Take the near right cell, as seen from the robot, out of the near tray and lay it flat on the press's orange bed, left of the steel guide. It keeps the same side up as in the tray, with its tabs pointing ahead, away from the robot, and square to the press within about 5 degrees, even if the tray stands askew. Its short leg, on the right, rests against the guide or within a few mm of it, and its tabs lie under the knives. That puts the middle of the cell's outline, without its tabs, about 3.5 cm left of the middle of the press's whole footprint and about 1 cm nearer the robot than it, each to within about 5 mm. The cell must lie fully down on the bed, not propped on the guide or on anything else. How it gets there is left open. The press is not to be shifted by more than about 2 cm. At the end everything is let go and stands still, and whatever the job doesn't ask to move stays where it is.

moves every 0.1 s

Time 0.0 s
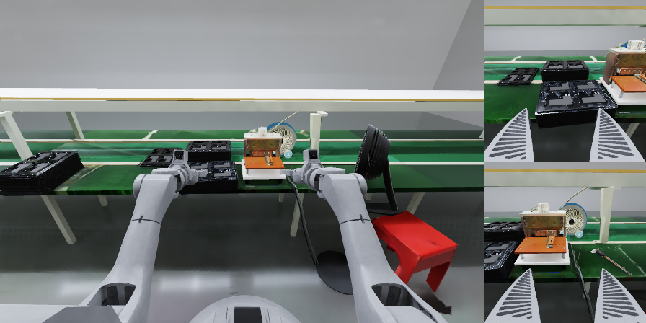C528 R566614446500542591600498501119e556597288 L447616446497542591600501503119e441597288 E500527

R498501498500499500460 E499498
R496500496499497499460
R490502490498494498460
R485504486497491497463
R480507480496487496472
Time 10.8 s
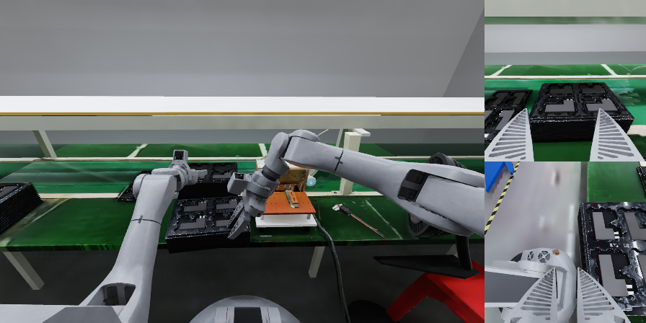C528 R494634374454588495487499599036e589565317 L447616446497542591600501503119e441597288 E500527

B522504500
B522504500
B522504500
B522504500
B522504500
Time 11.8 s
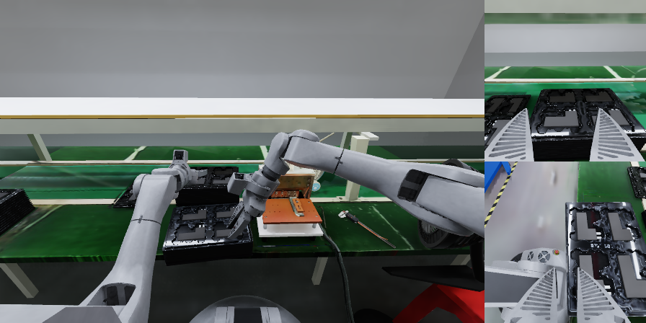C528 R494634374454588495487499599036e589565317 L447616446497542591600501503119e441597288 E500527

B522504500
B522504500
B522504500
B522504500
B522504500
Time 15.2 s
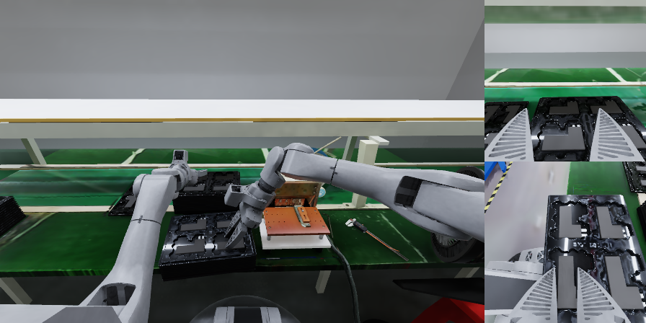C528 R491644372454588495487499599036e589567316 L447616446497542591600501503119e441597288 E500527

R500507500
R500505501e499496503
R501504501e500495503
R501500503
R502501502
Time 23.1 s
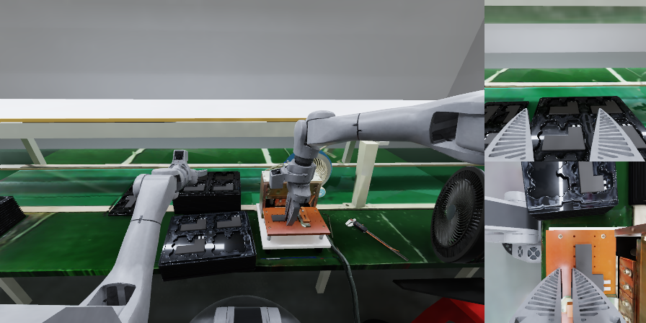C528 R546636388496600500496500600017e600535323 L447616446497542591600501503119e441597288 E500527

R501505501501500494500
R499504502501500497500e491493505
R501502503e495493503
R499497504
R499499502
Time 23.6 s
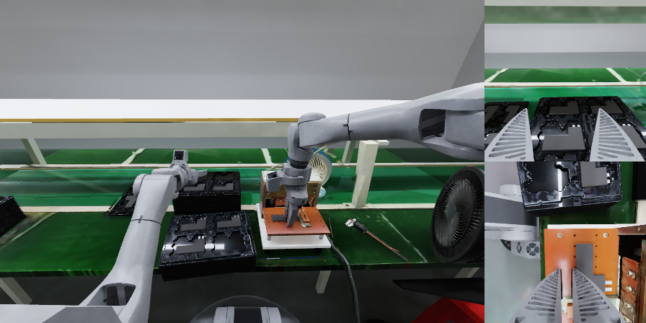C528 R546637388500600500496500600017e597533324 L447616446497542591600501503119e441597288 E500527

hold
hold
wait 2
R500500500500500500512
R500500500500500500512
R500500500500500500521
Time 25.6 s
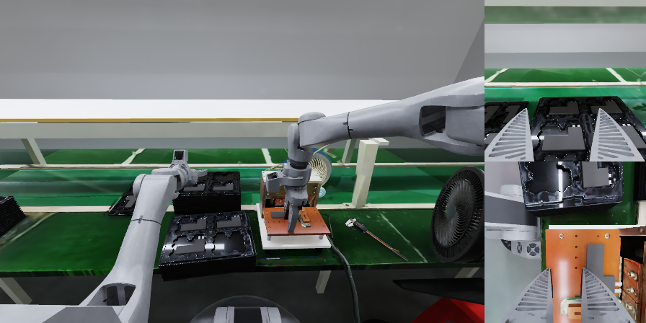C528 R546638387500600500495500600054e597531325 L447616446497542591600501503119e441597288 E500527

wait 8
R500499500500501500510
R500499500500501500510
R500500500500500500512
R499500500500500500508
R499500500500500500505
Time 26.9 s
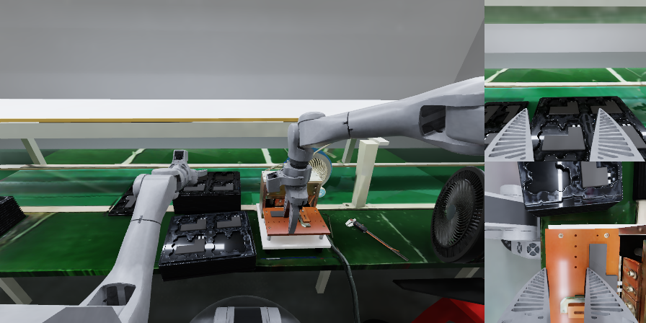C528 R546637387500600500496500600069e597531325 L447616446497542591600501503119e441597288 E500527

hold
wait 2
R500494498
R500489496
R501480494
R501473492
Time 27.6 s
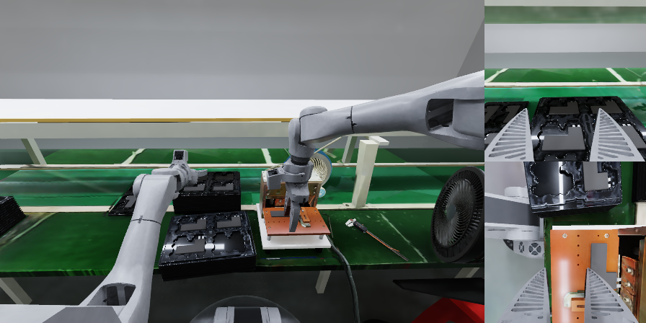C528 R546632385500600500496500600069e598527324 L447616446497542591600501503119e441597288 E500527

R501471493
R501471494
R500477496e503479497
R500482497e501481498
R500490501
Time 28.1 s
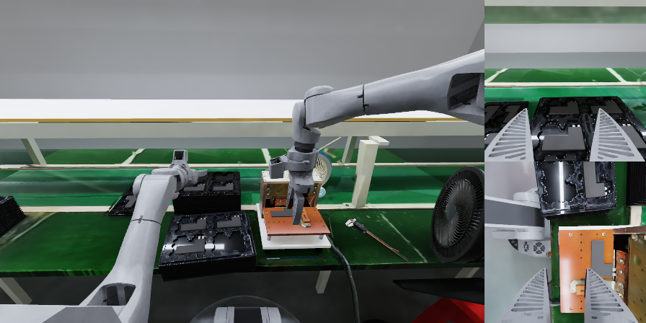C528 R547621382500600500497500600069e600519323 L447616446497542591600501503119e441597288 E500527

R499496501
hold
hold
hold
hold
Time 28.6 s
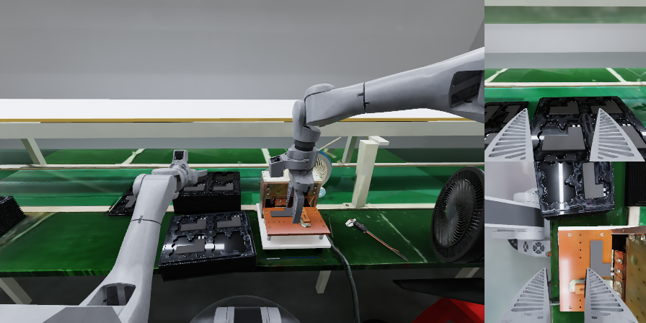C528 R547621382500600500496500600069e600518323 L447616446497542591600501503119e441597288 E500527

hold
hold
hold
hold
hold
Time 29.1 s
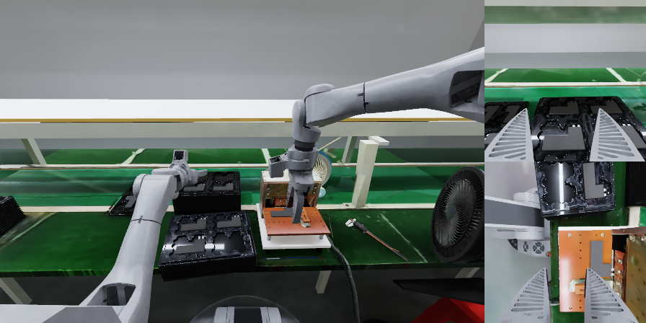C528 R547621382500600500496500600069e600518323 L447616446497542591600501503119e441597288 E500527

hold
hold
hold
hold
hold
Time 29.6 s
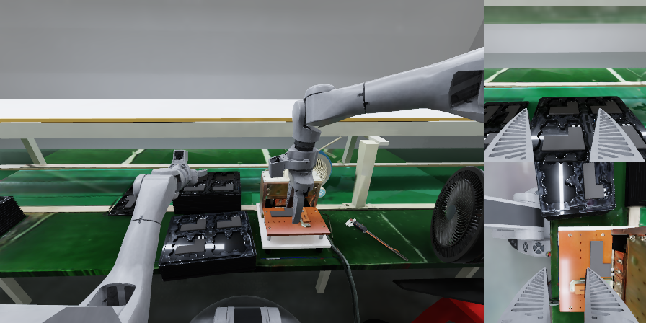C528 R547621382500600500496500600069e600518323 L447616446497542591600501503119e441597288 E500527

done
